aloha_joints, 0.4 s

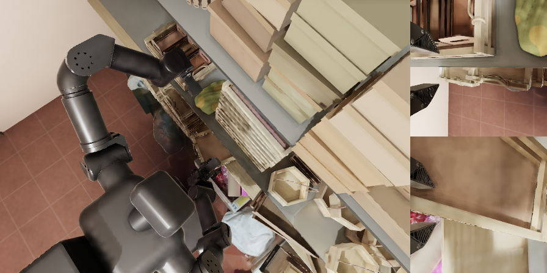R joints -22 -4 79 -62 -68 -2 -52, 362 62 91, 59 4 -81, 1 -100 -5, 50. L joints 21 134 11 -120 24 43 -63, 409 463 538, 0 44 -90, -100 -1 0, 46. Camera 156 -89 1531, 18 22 -96, 78 -63 0
[0.371, 2.332, 0.186, -2.091, 0.426, 0.757, -1.108, 0.44, -0.384, -0.074, 1.374, -1.076, -1.186, -0.039, -0.912, 0.49]

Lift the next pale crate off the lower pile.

[0.371, 2.332, 0.186, -2.091, 0.426, 0.757, -1.108, 0.45, -0.386, -0.071, 1.377, -1.074, -1.186, -0.036, -0.923, 0.09]
